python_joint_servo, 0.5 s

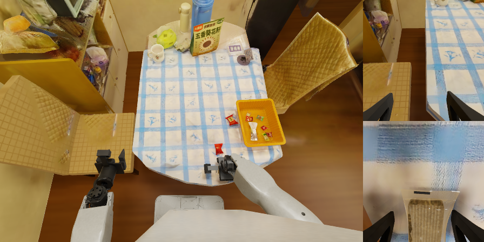R joints 8 -27 38 90 59 -31 63, 295 -153 15, 0 -1 -100, 100 4 0, 64. L joints -40 7 11 -108 10 7 8, 348 344 188, 89 0 -47, 0 -100 0, 61. Torso joints -89. Base. Head 0 66. Camera 161 59 959, 40 0 -92, 0 -100 0
right.servo_j([0.144, -0.480, 0.665, 1.565, 1.024, -0.546, 1.094])
right.gripper.move(0.064)
left.servo_j([-0.698, 0.128, 0.198, -1.881, 0.166, 0.121, 0.146])
left.gripper.move(0.061)
torso.move(-0.089)
base.move(0.000, 0.000, 0.000)
head.move(0.000, 1.159)

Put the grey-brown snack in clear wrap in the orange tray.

right.servo_j([0.144, -0.478, 0.665, 1.565, 1.024, -0.546, 1.093])
right.gripper.move(0.052)
head.move(0.000, 1.160)
